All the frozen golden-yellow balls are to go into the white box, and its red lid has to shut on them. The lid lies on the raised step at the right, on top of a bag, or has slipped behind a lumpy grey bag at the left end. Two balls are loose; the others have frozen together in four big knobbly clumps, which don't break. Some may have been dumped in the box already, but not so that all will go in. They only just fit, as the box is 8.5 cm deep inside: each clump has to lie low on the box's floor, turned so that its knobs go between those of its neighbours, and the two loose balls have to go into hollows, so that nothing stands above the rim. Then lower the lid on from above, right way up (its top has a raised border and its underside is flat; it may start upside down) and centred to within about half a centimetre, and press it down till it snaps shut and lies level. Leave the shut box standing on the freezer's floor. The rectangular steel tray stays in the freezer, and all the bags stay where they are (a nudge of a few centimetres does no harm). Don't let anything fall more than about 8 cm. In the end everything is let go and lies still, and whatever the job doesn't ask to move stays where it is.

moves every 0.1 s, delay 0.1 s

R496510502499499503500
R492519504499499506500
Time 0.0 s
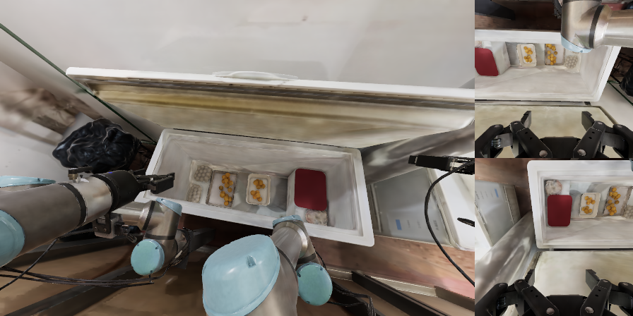C567 R622607285506588546401499516087 L436605279507587549401501514087

R482540508497497513500
R473558512495496519500
R463572516494494523500
R456582518492493526500
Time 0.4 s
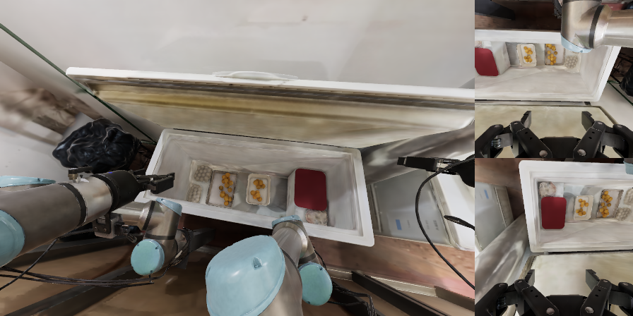C567 R619615287498590544401490514087 L436605279507587549401501514087

R451586518492492527500
R447588518491492527500
R444588517490491526500
R442588517490491525500
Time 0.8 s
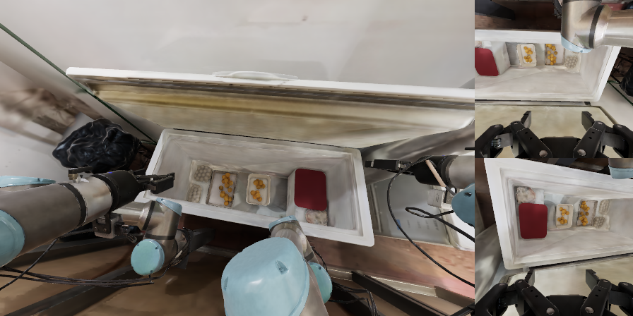C567 R608636291475589538405470509087 L436605279507587549401501514087

R441588516490491523500
R440587516490490522500
R439586515490490519500
R438586515491489517500
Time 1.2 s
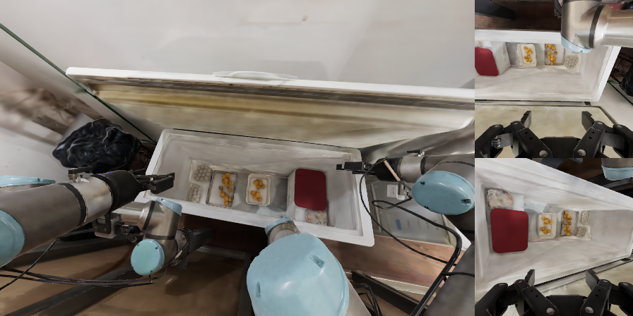C567 R594657295455585528412452505087 L436605279507587549401501514087

R438586514491489515500
R438586513492488513500
R438586512492488510500
R438586512493487508500
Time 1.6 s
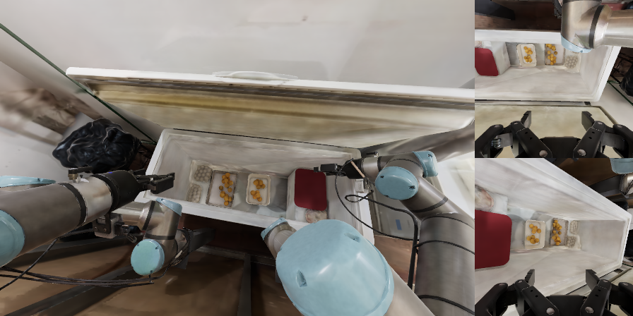C567 R579678299442580517419441501087 L436605279507587549401501514087

R438587511494487505500
R439587511495486503500
R439587510497485500500
R440588510499485498500
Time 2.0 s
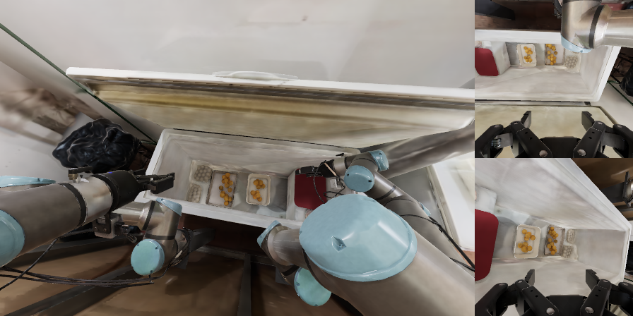C567 R565699302437578506422437496087 L436605279507587549401501514087

R440588509500484496500
R441588509502483494500
R441589510503482492500
R442589510505481490500
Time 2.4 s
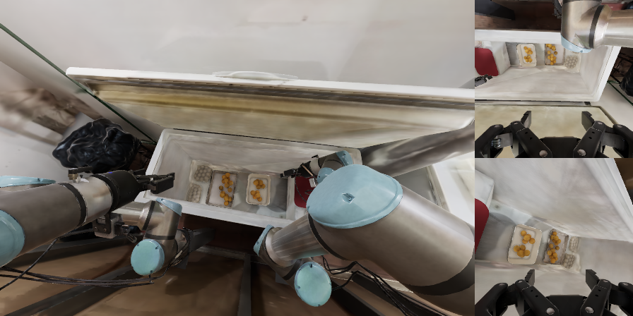C567 R551720305439579497422440485087 L436605279507587549401501514087

R443589511507480487500
R443589512508479486500
R443589514510478484500
R444589515511477482500
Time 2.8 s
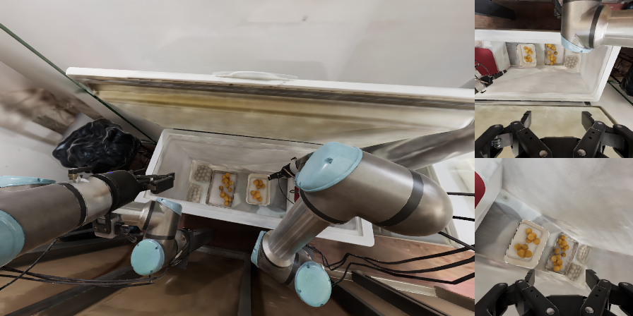C567 R537741307448585492420449469087 L436605279507587549401501514087

R445588518512476480500
R445588519513475479500
R445587519513475477500
R446585520513474475500
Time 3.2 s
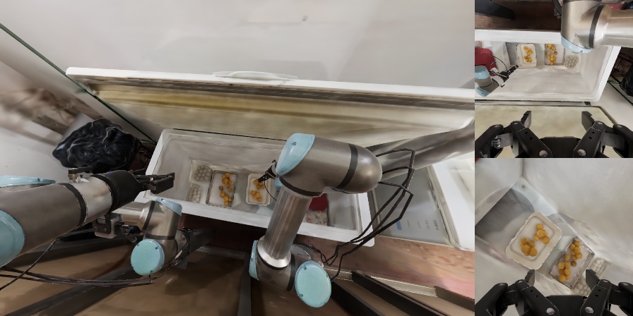C567 R524763311464593492421465449087 L436605279507587549401501514087

R451578518512476475500
R455571517511478475500
R464558514508482478500
R470547512506485481500
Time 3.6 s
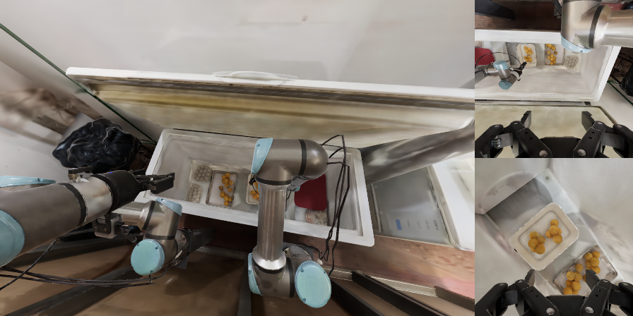C567 R512782316486599496429487431087 L436605279507587549401501514087

R480532508504490487500
R487519506503493492500
R493510503502496495500
R496505502501498498500
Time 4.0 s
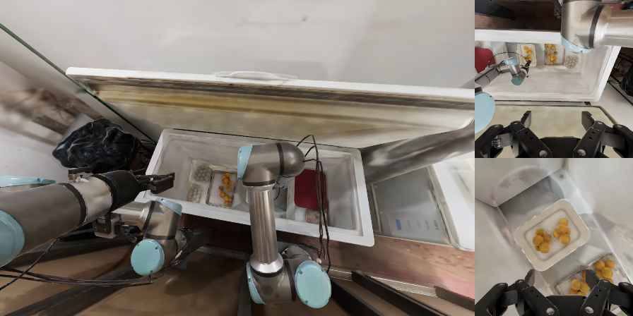C567 R506791318498600499435498424087 L436605279507587549401501514087

R498503501
R499502501
hold
hold
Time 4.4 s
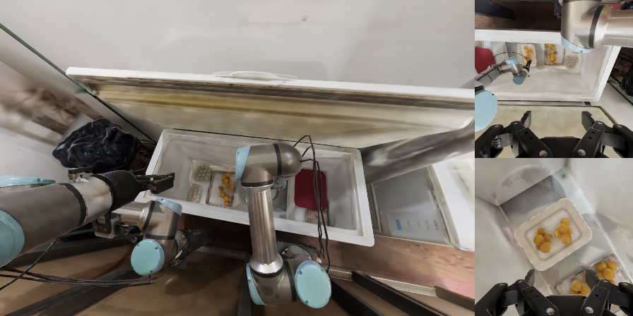C567 R506792318500600500436500423087 L436605279507587549401501514087

hold
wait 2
R502510495499499499487
R504521490499497499487
R507539482498494498473
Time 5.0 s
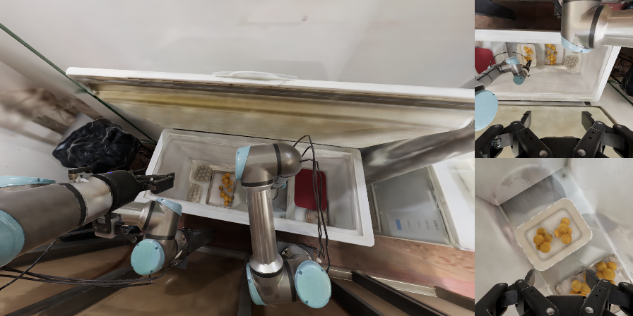C567 R506793318500600500436500423087 L436605279507587549401501514087

R510553476498491498473
R512567470497488498484
R514577466496487498486
R515579465496486497500
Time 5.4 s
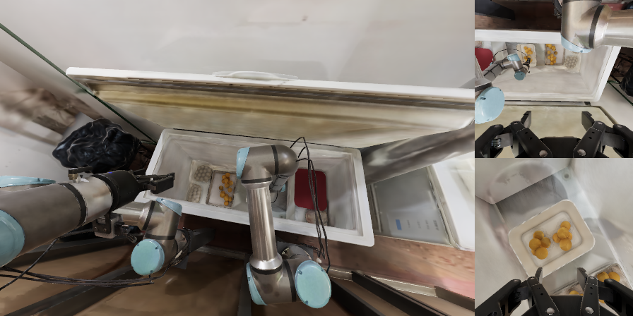C567 R508804313502600498441499419062 L436605279507587549401501514087

R515580464496486497500
R514572468497488498500
R512564471497489498500
R510551477497492499500
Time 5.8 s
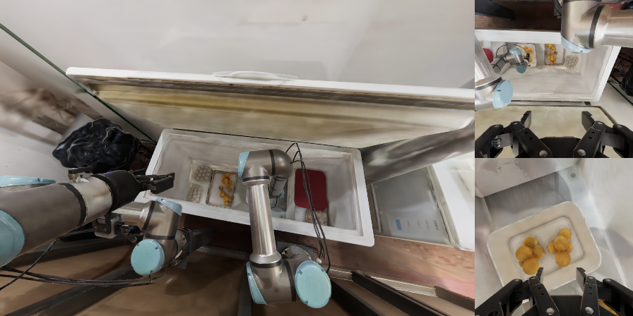C567 R511823305504600495451498413060 L436605279507587549401501514087

R508540481498493499500
R505527488498495499500
R503516492499497499500
R502509496
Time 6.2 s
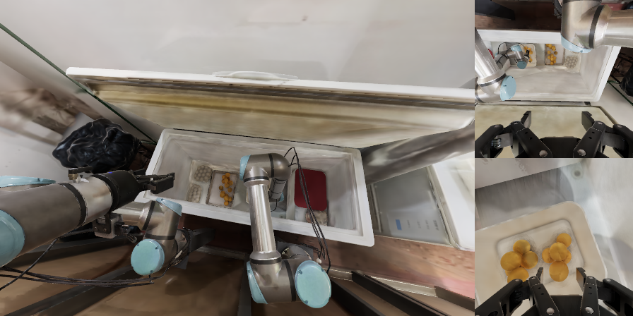C567 R513833300505600493456496410060 L436605279507587549401501514087

R501504498
R501502499
hold
hold
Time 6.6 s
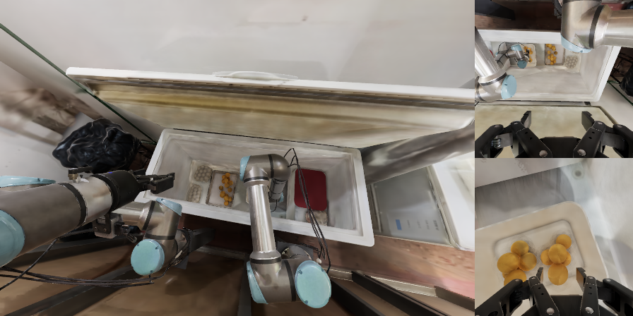C567 R514835299506600493457496410060 L436605279507587549401501514087

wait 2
R500513499
R501527498
R502537498
R502543497
R502540498
R502535498
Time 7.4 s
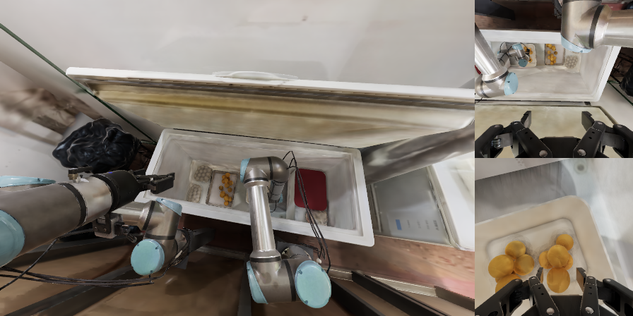C567 R514843299506600493457496410060 L436605279507587549401501514087

R502525499
R501516499
R501509499500500501460
R501504499500500501460
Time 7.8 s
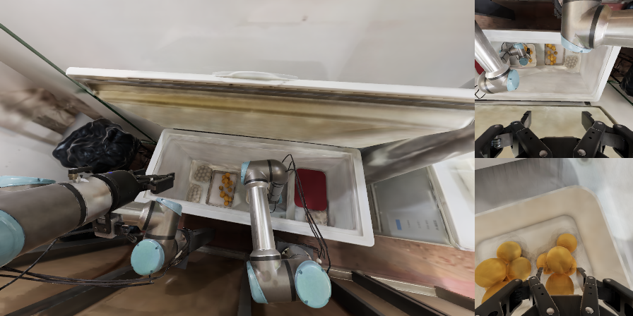C567 R514850298506600493457496410060 L436605279507587549401501514087

R501502500500500501460
hold
R500500500500501500460
R500500500500501500461
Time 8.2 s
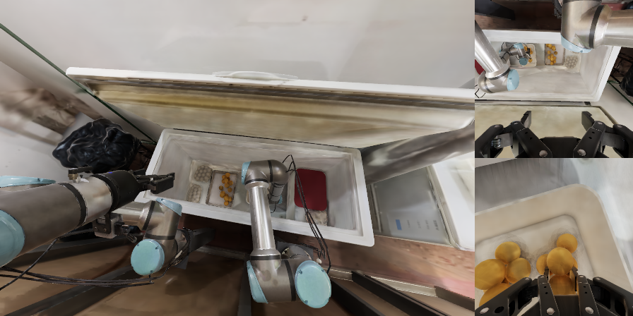C567 R514850298505600493457496410039 L436605279507587549401501514087

R500500500500501500461
R500500500500500500461
hold
hold
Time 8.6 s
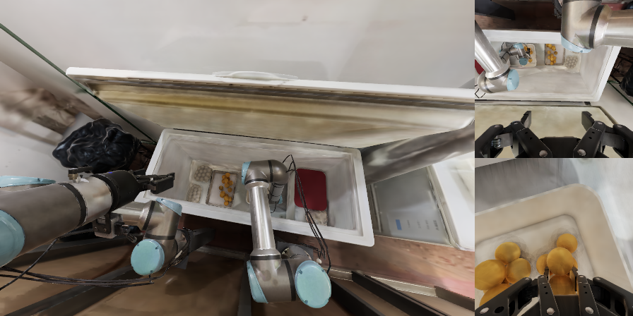C567 R514851298505600493457496410039 L436605279507587549401501514087

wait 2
R500487500
R500474500
R500449500
R500427502
R503418502501512500490
R507415503502523500490
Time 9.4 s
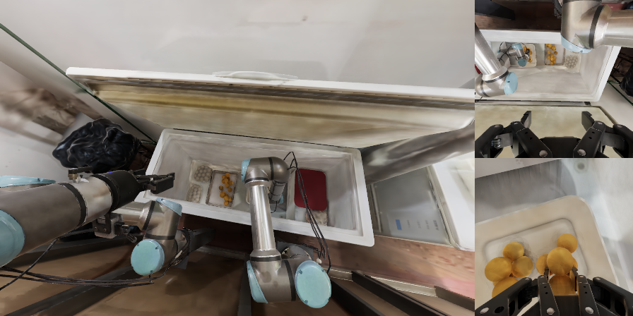C567 R514841298505600493457496410039 L436605279507587549401501514087

R512434503502539500490
R517454503503552500490
R519473502503560500490
R520486501502565501490
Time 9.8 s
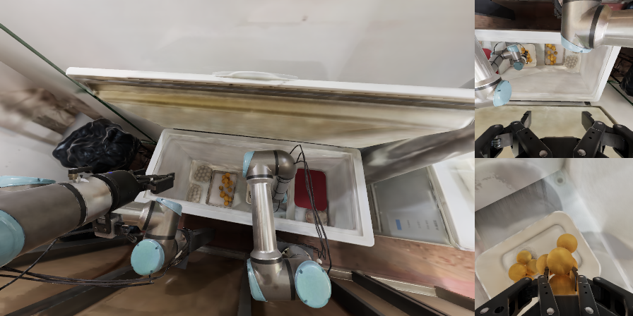C567 R517824299503600493434497425039 L436605279507587549401501514087

R521494498502568501490
R521498496501569501490
R520501493500570501490
R520504489499570501490
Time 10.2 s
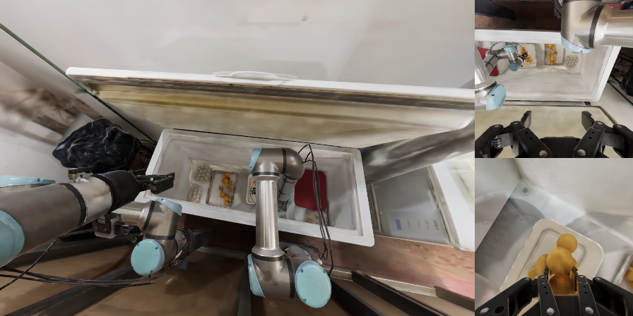C567 R522822299499600494404498471039 L436605279507587549401501514087

R519506486499569502490
R518507484498567502490
R516507483498560502490
R513507484498554502490
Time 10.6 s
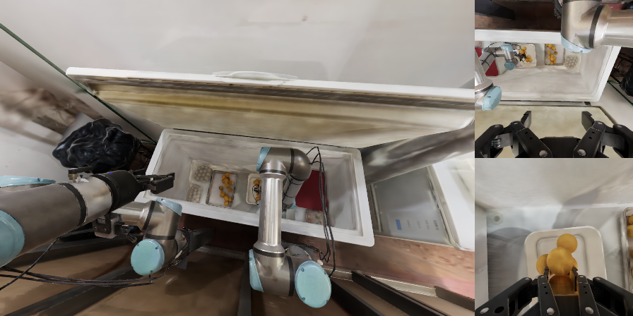C567 R527823296495600495404497528039 L436605279507587549401501514087

R510506486498543501490
R508505489498534501490
R505503492499523501490
R503502495499514500490
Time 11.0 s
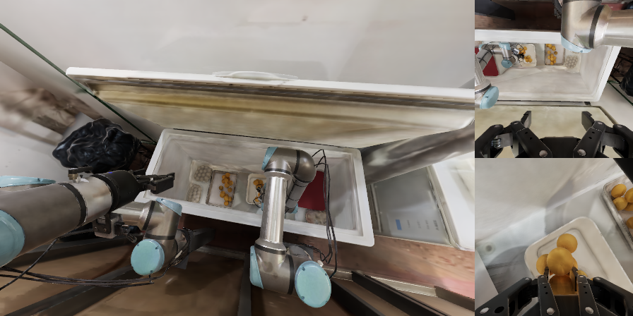C567 R529825293492600496422496563039 L436605279507587549401501514087

R502501497500508500490
R501500498500504500490
hold
hold
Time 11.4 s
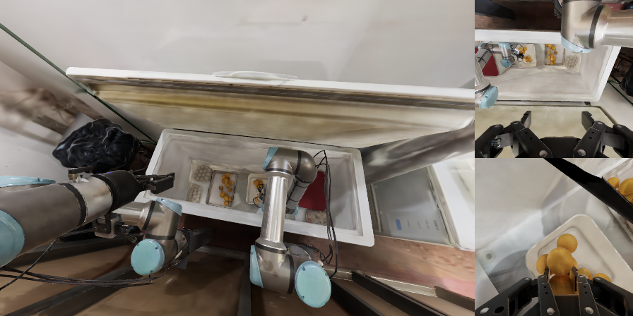C567 R530825292492600497428496569039 L436605279507587549401501514087

hold
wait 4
R501509501
R503519502500501501490
R503530502
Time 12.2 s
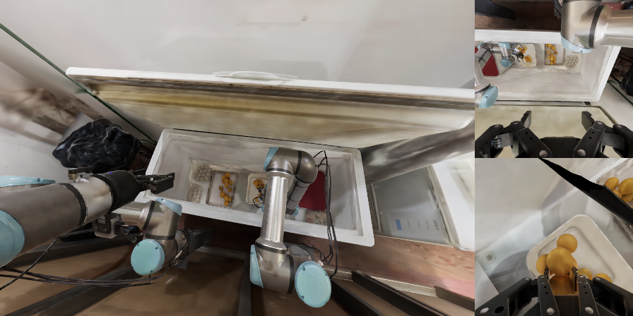C567 R530826291492600497429496570039 L436605279507587549401501514087

R502538502
R501541501
R501542501
R501540501
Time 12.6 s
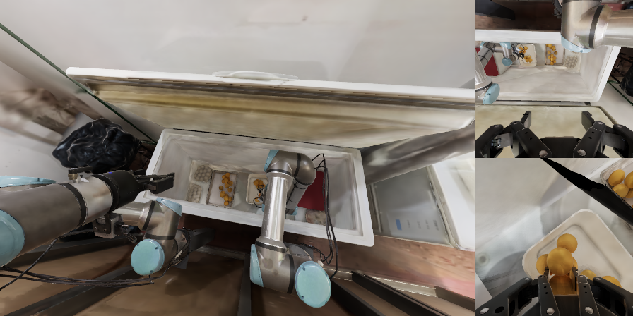C567 R531834292491600497429496571039 L436605279507587549401501514087

R501538501
R500535501
R500532501
R500528501
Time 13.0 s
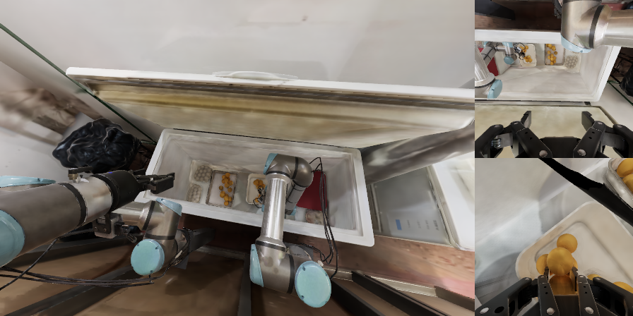C567 R531843292491600497429496571039 L436605279507587549401501514087

R500524501
R500517501
R500511501
R500506501
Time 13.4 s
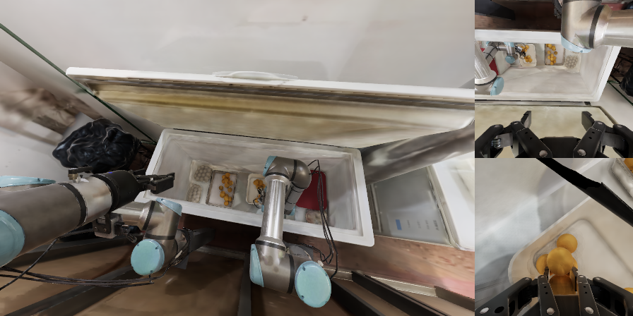C567 R531849292491600497429496571039 L436605279507587549401501514087

R500503501
hold
hold
hold
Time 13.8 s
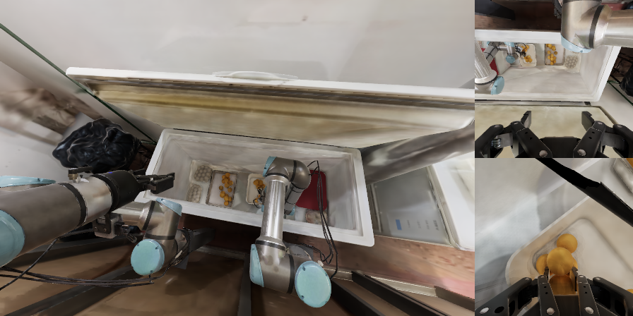C567 R531850292491600497429496571039 L436605279507587549401501514087

hold
hold
R500499500500500500514
R500499500500500500511
R500498500500500500511
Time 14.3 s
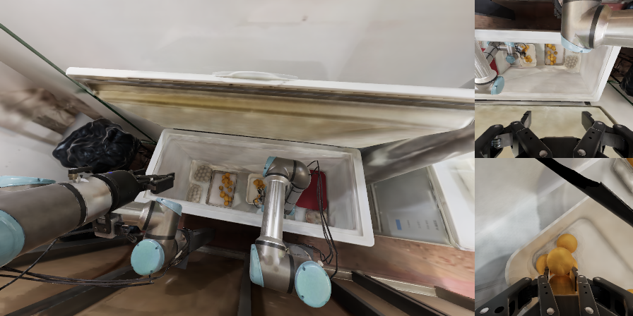C567 R531850292491600497429496571039 L436605279507587549401501514087

R500498500500500500511
R502482501500500500510
R503467501
R505444504501495500500
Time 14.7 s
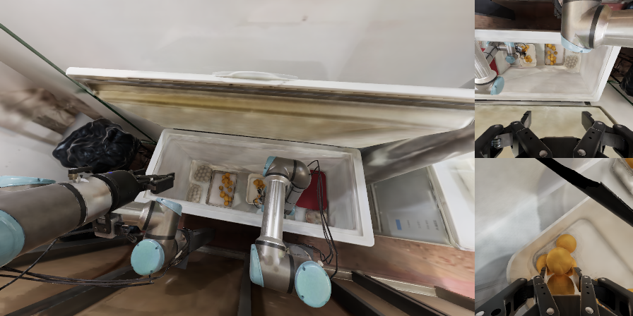C567 R531849292491600497429496571050 L436605279507587549401501514087

R506426507502490500500
R503436515504473501508
R499451521505458501508
R496470526507446502512
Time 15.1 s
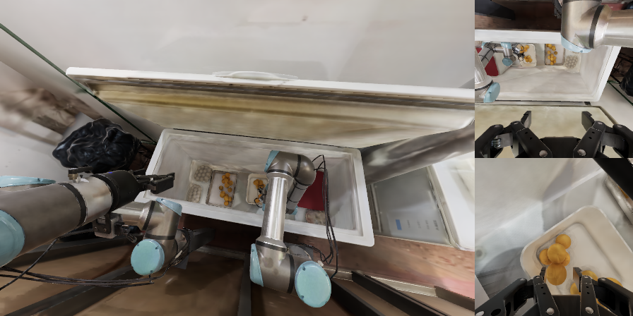C567 R532834294491600497423495563050 L436605279507587549401501514087

R493484529507438502512
R491493531508433502507
R491498533508431501505
R491502534509430501500
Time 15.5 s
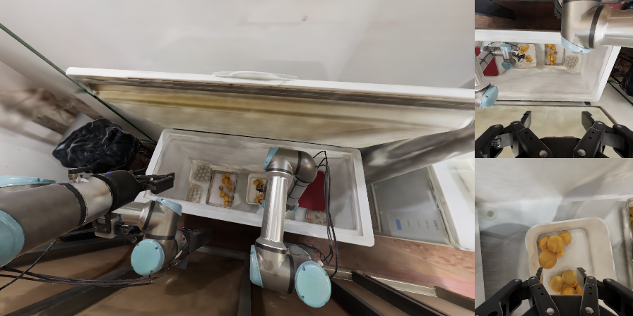C567 R530828300490599498402491519062 L436605279507587549401501514087

R490504534509430501500
R490506534509430501500
R490507535509430500500
R490509535510430500500
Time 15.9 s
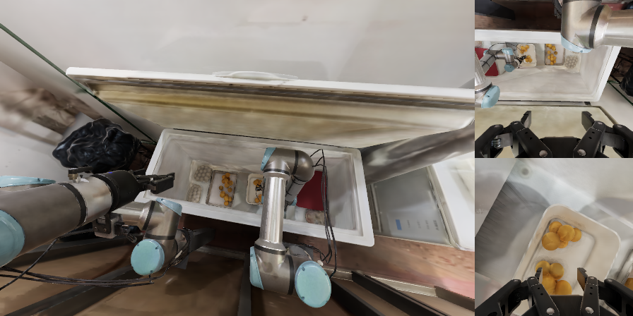C567 R528829308490599500409490461063 L436605279507587549401501514087

R491511535510430500500
R491513533510432500500
R491515531509433499500
R491514527508440499500
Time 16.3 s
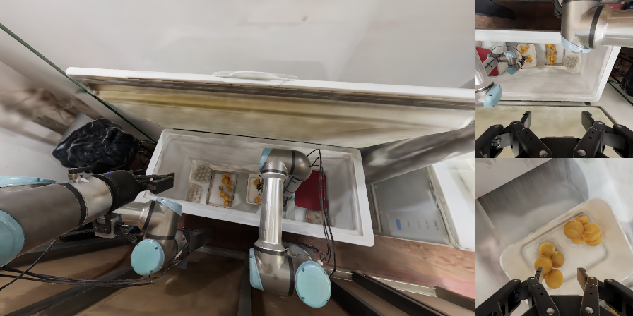C567 R526831316489599502446496416063 L436605279507587549401501514087

R492514525507446499500
R494512519506457499500
R495510515505466499500
R497507510503477500500
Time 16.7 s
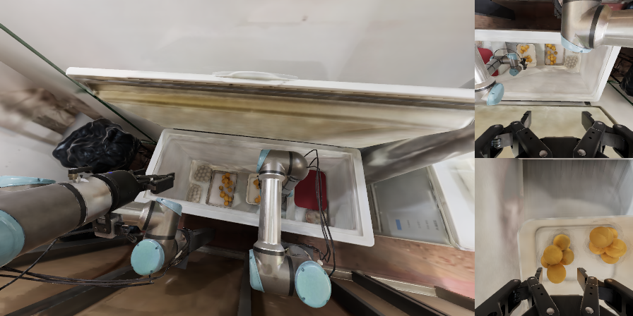C567 R524834323489599503489502401063 L436605279507587549401501514087

R498505506502486500500
R499504503501492500500
R499503501500496500500
R499503500
